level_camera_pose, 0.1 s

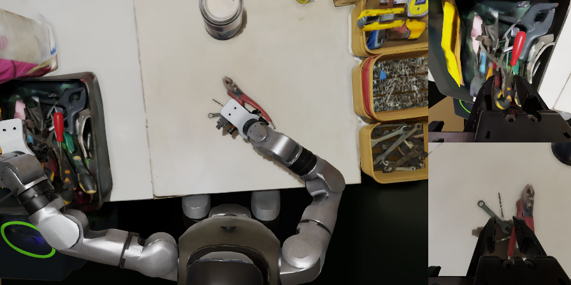R -5 836 9, -46 79 40, 65 0 76, 28. L -481 704 -80, -23 96 15, 96 20 18, 32. Camera 874, -6 99 -9, 100 6 0
R499709252454579540565500576028 L380676230477596515596520518032

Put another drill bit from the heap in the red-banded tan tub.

R496707252451577540564500577028
